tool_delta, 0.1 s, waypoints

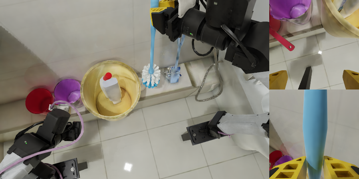R 55 374 333, -70 32 64, 69 4 72, 20. L -268 755 99, 0 91 41, 100 1 -2, 70. Camera 1078, 0 95 31, 100 0 0

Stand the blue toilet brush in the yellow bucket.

R516450497516505496480 L500500500500500500499
